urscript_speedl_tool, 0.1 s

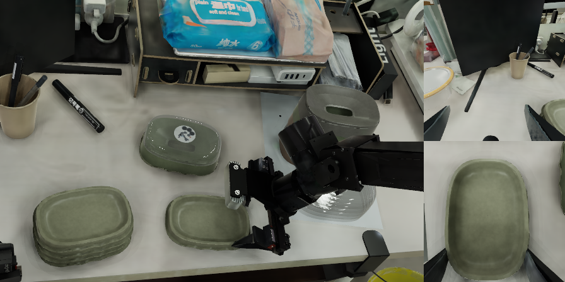R 208 757 456, -53 85 -2, -3 0 100, 80. L -195 629 319, -29 13 95, 96 4 29, 88. Camera 772, 17 76 62, 98 -21 0

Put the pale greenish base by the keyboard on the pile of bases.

speedl(in_tool([0.003, -0.002, -0.005, -0.01, 0.04, 0.02]), a=5) # right
rq_move(40) # right
speedl(in_tool([0.000, 0.000, 0.000, 0.00, 0.00, 0.00]), a=5) # left
rq_move(0) # left
